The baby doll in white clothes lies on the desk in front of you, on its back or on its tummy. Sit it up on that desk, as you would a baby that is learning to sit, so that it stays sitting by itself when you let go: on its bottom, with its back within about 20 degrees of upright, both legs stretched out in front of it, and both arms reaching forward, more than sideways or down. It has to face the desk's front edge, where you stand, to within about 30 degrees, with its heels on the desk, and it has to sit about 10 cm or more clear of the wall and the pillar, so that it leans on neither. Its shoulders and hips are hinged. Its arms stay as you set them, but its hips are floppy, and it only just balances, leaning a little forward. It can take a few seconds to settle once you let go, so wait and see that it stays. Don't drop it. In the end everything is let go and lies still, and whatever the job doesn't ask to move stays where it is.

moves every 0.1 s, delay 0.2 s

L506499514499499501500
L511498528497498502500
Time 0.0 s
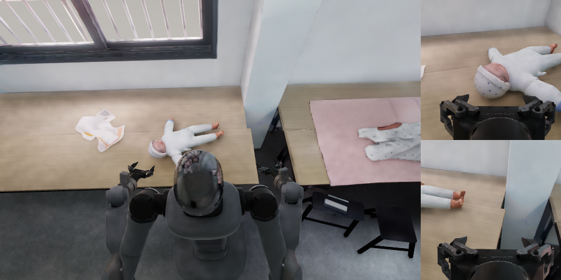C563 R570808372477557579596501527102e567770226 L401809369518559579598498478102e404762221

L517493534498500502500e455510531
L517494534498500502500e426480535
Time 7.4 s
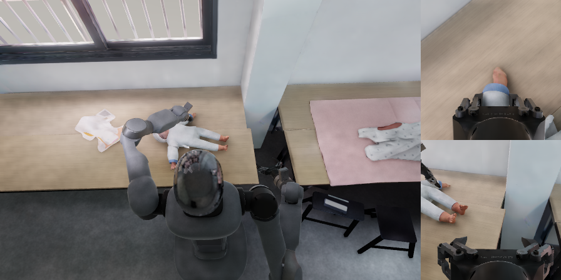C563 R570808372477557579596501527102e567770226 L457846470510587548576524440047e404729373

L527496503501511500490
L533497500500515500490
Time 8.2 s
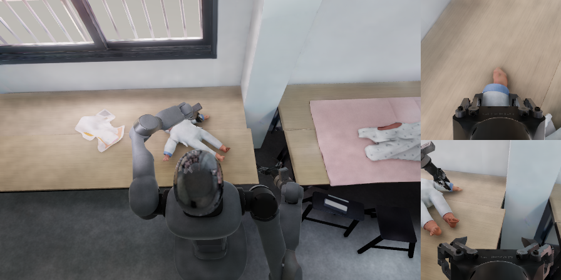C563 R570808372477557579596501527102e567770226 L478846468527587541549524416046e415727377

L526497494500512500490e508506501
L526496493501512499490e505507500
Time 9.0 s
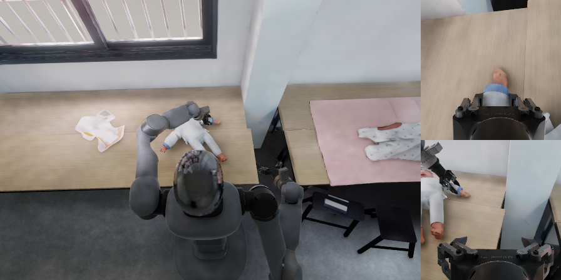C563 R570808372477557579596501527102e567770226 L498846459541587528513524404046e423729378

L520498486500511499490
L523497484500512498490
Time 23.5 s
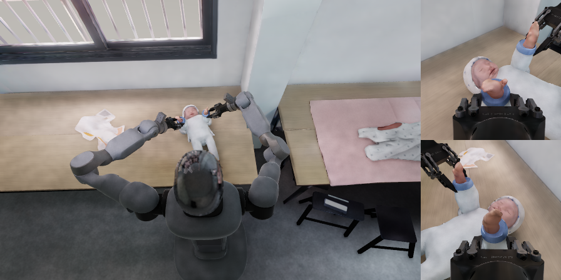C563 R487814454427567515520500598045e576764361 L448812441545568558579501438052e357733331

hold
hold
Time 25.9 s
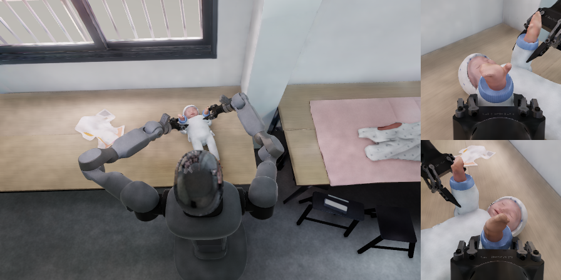C563 R481820456427567514518499598054e569765363 L452821445546567558578500438063e361738337

R499502499500500500460 L499500501500500500460
R501498499502499502490 L500495501503502501490
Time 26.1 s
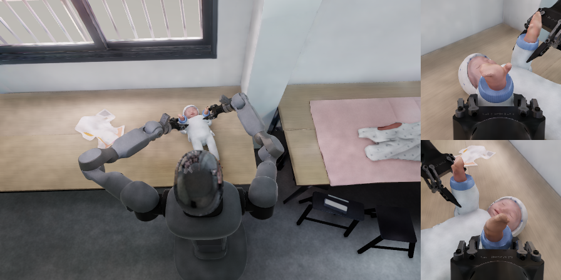C563 R481820456427567514518499598053e569765363 L452821445546568558578500438063e361738337

R502494498505498504490 L502490501507504502490
R506487497510497507490 L505482501511507503490
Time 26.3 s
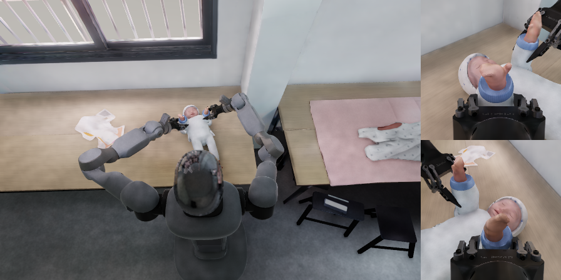C563 R481820456427567514518499598053e570765363 L452821445546568558578501437063e361737337

R508482497513497509490 L507476501514509504490
R510481497513497509490 L508473500515511504490
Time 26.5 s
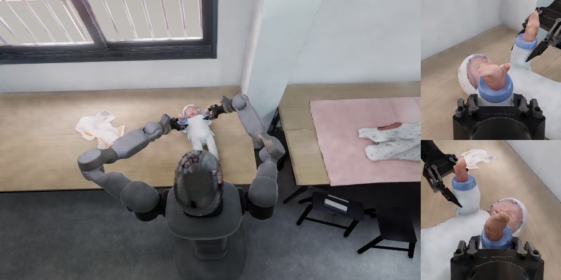C563 R481818455424563516516495599053e572767361 L452819445546565560576506435062e360737336

R511479499514497508490 L510472500515511503490
R510479499515497507490 L510473500514511504490
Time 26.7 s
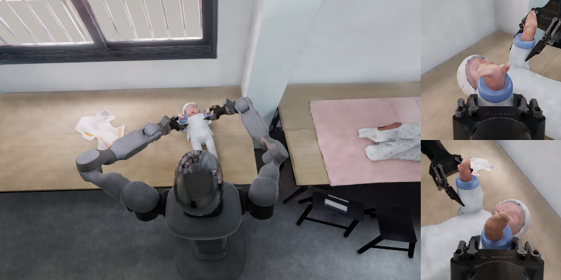C563 R482816454420557519514487598053e576769358 L453816444548561563570515431062e359736334

R511480498515497506490 L511474499514511505490
R511481497515497505490 L511475499514511506490
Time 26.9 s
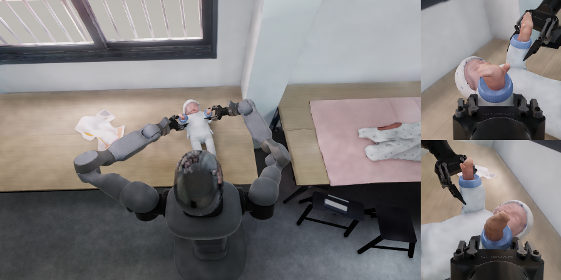C563 R484812453417551523513478597053e579771354 L454812444551556565564525428062e358735333

R511482497515497504490 L511476498513511507490
R511483497515498503490 L510477498513511508490
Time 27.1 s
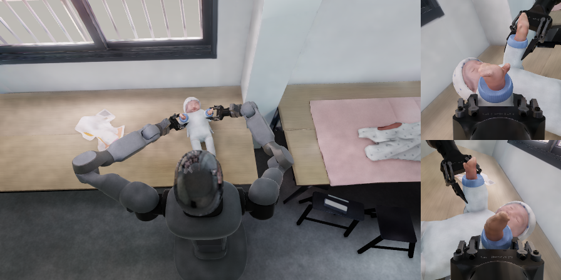C563 R486809452414545525511468594053e582773351 L455808444554553566557535426062e358734332

R511483498516498503490 L510478498513511508490e497499495
R511485497516498502490 L510480497513511508490e497500494
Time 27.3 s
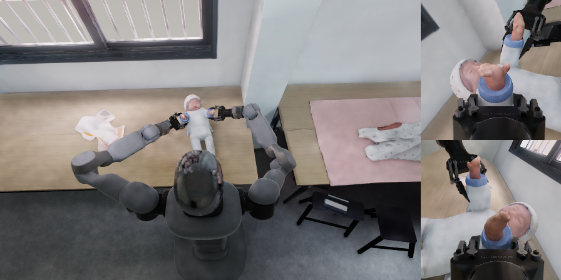C563 R487807451413540528510459591053e585774348 L457805443556550566549545425062e357733331

R511486497516499502490 L509481496513510508490
R511487496516500502490 L508482495513510508490
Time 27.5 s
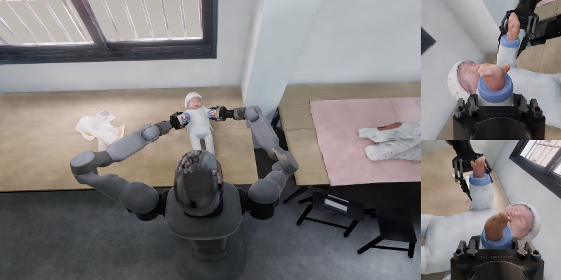C563 R489804450411536530509449586053e588775345 L458802443558548566539555426062e357732330

R512488496516500501490 L508483495513510508490
R511489495516499501490 L507485495513510509490
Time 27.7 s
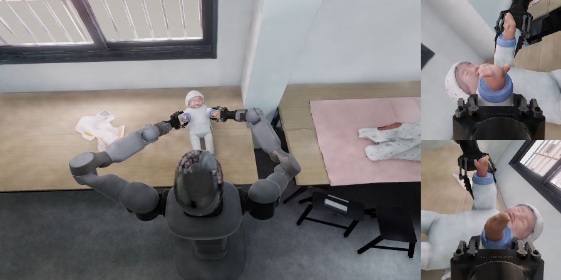C563 R490803449411531533508440579053e590775342 L460799442559546566530564429062e356732330

R511490495516500501490 L507487495513509509490
R510493495516501500490 L506489495512508510490
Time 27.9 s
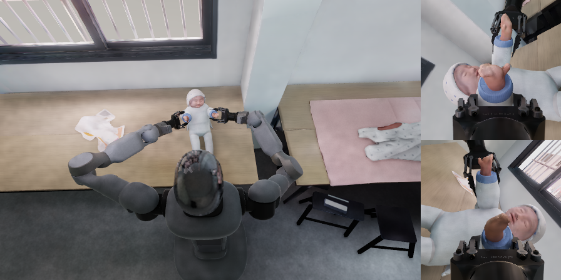C563 R492802447410527535508431572053e592776338 L461797440561544566520572433062e356731329

R510494494516500500490e505508482 L506491494512508510490
R509494494516500500490e504509482 L505492493513508510490
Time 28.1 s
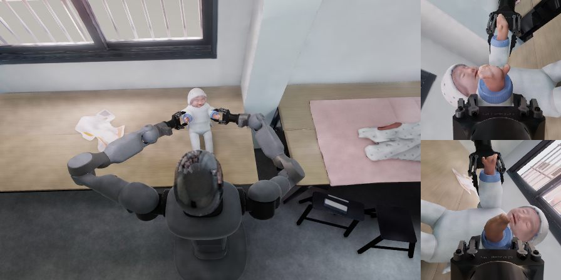C563 R493801446410524537507425566053e594777336 L462796439562543566513577438062e355731329

R508495494516501501490 L504495493513508510490
R507497493516502500490 L505496492513508510490
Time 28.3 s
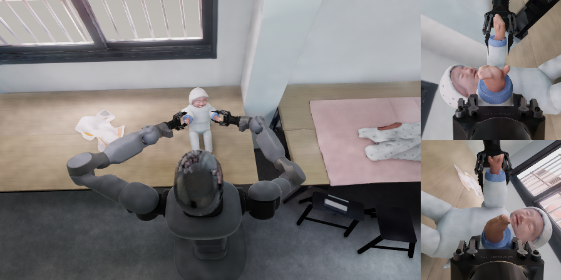C563 R494802444410521539506418557053e595779332 L463795438563542566503583444062e355730328

R507498493515502499490 L505497493513508510490e498504495
R506498492515502499490 L505499492513507511490e499505495
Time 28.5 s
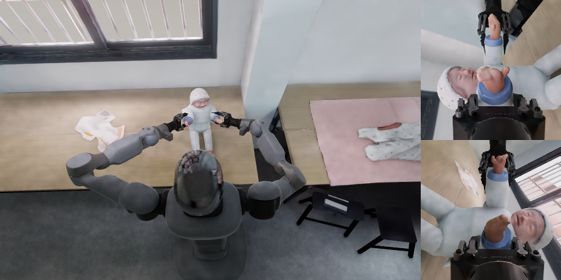C563 R495802442411516542505411545052e595781328 L463795436563541566490589455062e355730327

R506499492516503500490e509500485 L505500492513506511490
R505502491516503499490e510498486 L505502492513506510490
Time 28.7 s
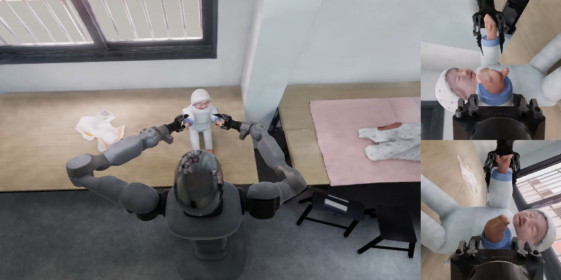C563 R496803441411513544505407537052e596782325 L464796435564540566483591461062e355730327

R504507490515503498490 L504506491512506510490
R502508490515503499490 L503508490513505511490
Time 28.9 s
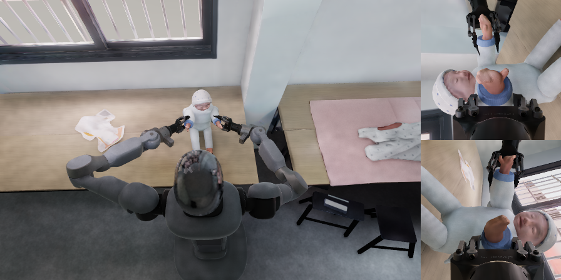C563 R497804439412508548504403523052e597783321 L465797433563539567471592474062e354731326

R502508490515504499490 L503508490513504511490
R502508491514504499490e504499491 L503509490513504511490
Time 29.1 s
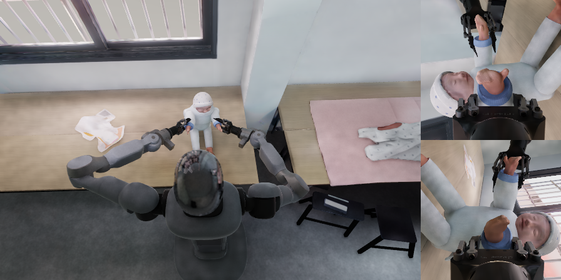C563 R498807436413505550502401512052e598784318 L465799431563538568463591484062e354731326

R502507493513504499490e505497495 L503508491511504509490
R502505495509503498490 L504506492508503506490
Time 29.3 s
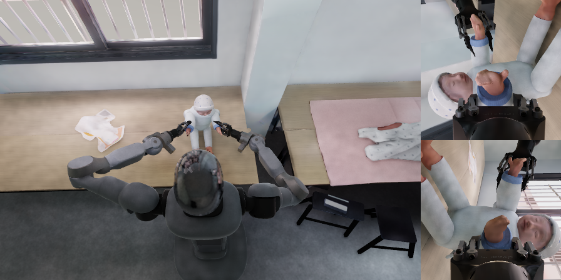C563 R498810434415500553500400501052e598785315 L465802429562537570455589494061e354732326

R501503498505502500490 L504505495504501503490
R501502501503501501490 L504504498
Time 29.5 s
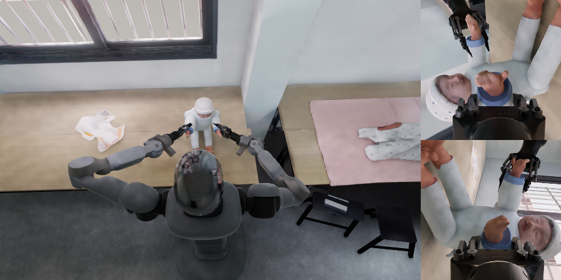C563 R498813432416498554499400493052e599784314 L465804427561535571449586501061e355732326

R501501502 L504504499501501500490
R500498502 L502501500
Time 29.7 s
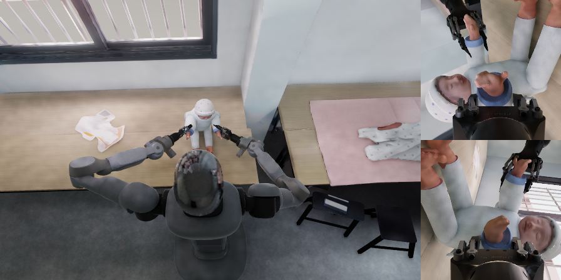C563 R498814431417497555498400491052e598785313 L465806426561535571447585503061e355733326

R500498502 L502501500
R500499502 L502503500
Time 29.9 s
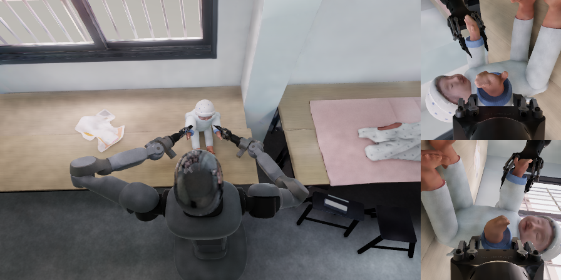C563 R498816431417497555498400491052e598785313 L465807426561535571447585503061e355733327

R500501503 L502504500e501507500
R499502502 L502505500e501507499
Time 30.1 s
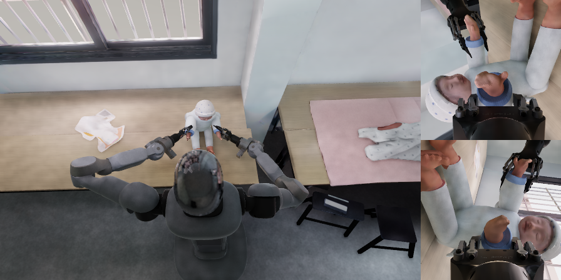C563 R498816431417496555498400490052e598786313 L465807426561535571447585504061e355734327

R500502502 L502504499
R501502502e502497505 L503502498
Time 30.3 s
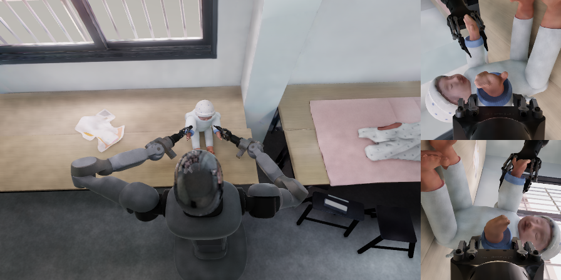C563 R498816431417495555499400490052e597786313 L465808427561534571447585504061e355735327

R501502502e503496505 L503502497
R501502502 L503501497
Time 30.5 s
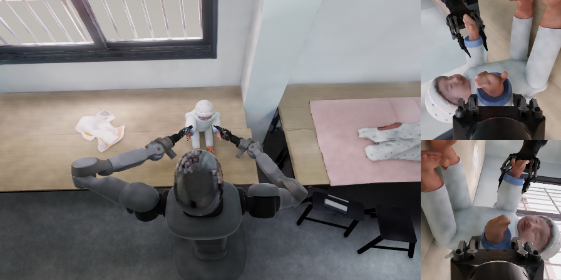C563 R498816431417494555500401490052e597786313 L465808427561534572447585504061e355735327

R502502502 L503501497
R502502502 L503501497
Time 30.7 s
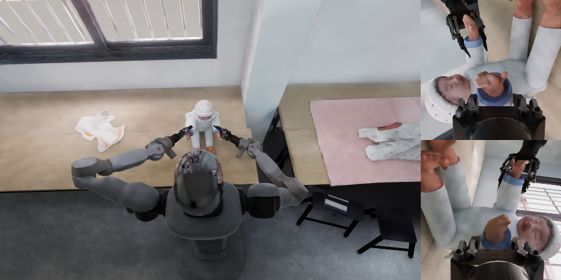C563 R498816431417494555500401490052e597785314 L465809427561534572447585504061e355735327

R502502502 L503501497
R502502502 L503501498
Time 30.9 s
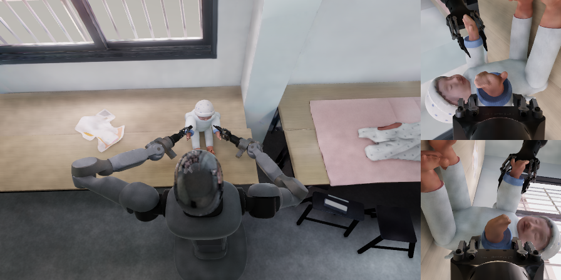C563 R497816431417494555500401490052e597785314 L465809427561534571447585504061e355735327

R502502502 L503501498
R502502502 L503501498
R502502502 L502501498
R502502502 L502501498
R502502502 L502501498
R502502502500500499540 L501501498500500500540
R502502502500500499540 L501500499500500500540
R502501501500500499540 L500500500500500500536
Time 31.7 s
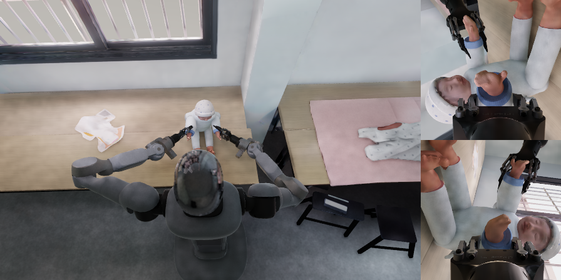C563 R497816432417495555500401490054e597785314 L466809427561534571447585504063e356735327

R500498500501500500525 L496499504501499500517
R500497500501500500511 L496499504501499500505
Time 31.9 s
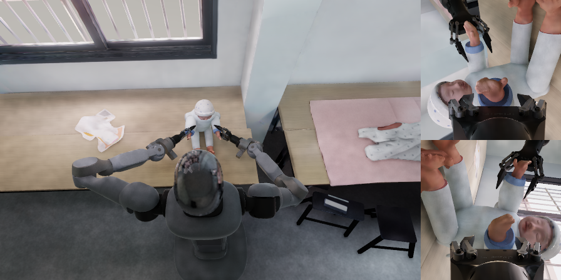C563 R498818432417496555499401490083e597785315 L467809425562535570448585505091e356736327

R500498500500500500505 L496499503
L498499502
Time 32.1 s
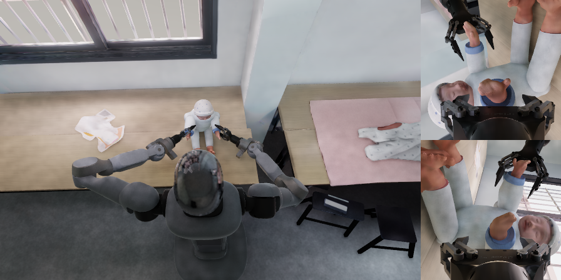C563 R498817432417496555498401490097e598785315 L467809425562534570448585505101e356736327

L498499502
hold
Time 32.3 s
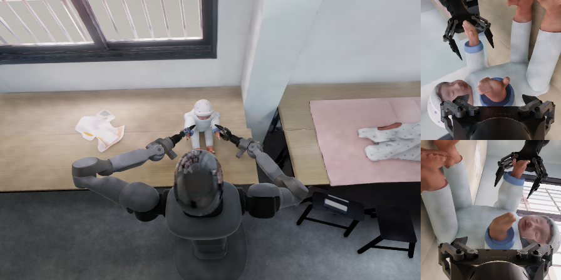C563 R498817432417496555498401490101e598785314 L466809426562534571447585505101e356736327

R511500494 L492495492
R521500487 L485490483
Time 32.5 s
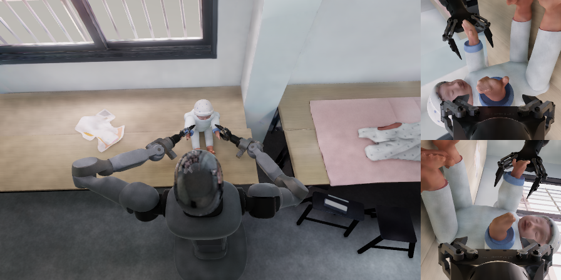C563 R498817432417496555498401490101e598785314 L466809426562534571447585505101e355735327

R528504482 L483489476
R524503482 L487489476
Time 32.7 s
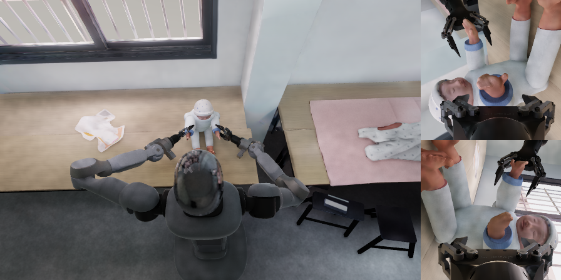C563 R499816431417495555499401489101e599784314 L464808425561534571447585505101e355735326

R521503485 L489491480
R514501490 L494494486
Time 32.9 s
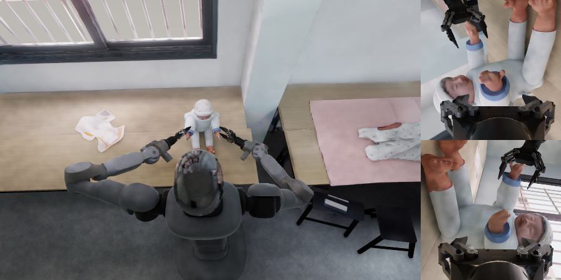C563 R506817427417495555498401489101e603782310 L459806420561534572447585505101e352731319

R511502492 L496496488
R509501492 L496496489
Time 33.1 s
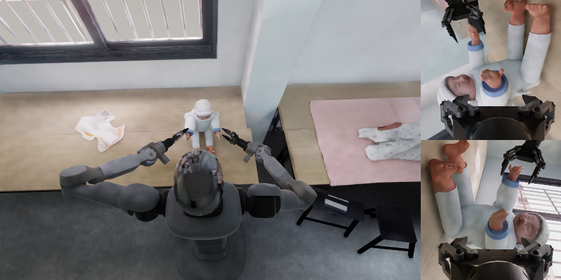C563 R510817425417496555498401489101e605780308 L457804417561534572447585505101e350729314

R510502493 L495496490
R508501494 L497497491
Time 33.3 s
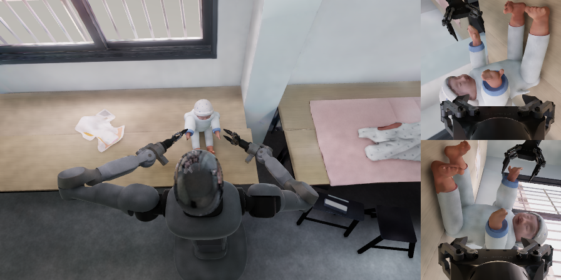C563 R512817423417495555498401489101e606779307 L455803415561534572447585505101e349728312

R507501495 L498498493
R505501495 L498498494
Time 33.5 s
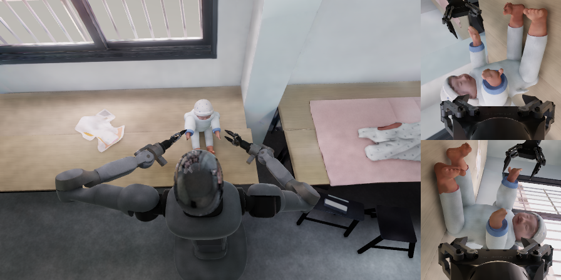C563 R513817422417496555498401489101e607778306 L454802414561534572447585505101e349727310

R505501496 L498498494
R505501496 L498498494
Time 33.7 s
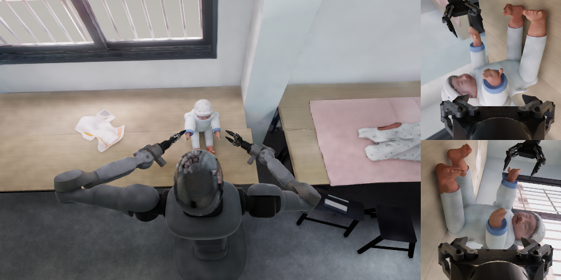C563 R515817421417496555498401489101e608777305 L453802413561534572447585505101e348726308

R506501496 L499498493
R504501497 L500499495
